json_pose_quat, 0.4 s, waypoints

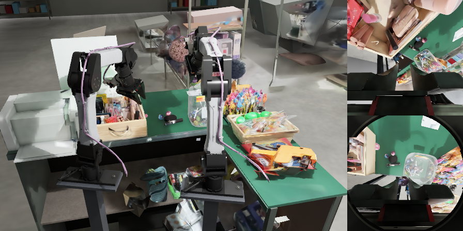R 441 -122 248, 57 30 -77, 46 -89 0, 29. L 360 113 168, 28 -16 -95, 90 -31 31, 36. Camera -804 -187 771, 86 11 -50, 13 -99 0
{"right": {"position": [0.441, -0.122, 0.248], "rotation": [0.080, -0.912, -0.224, -0.333], "gripper": 0.029}, "left": {"position": [0.360, 0.113, 0.168], "rotation": [0.146, 0.807, 0.567, 0.069], "gripper": 0.036}}

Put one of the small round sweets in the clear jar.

{"right": {"position": [0.485, -0.159, 0.228], "rotation": [0.086, -0.909, -0.241, -0.328], "gripper": 0.000}, "left": {"position": [0.356, 0.107, 0.164], "rotation": [0.143, 0.873, 0.452, 0.115], "gripper": 0.037}}
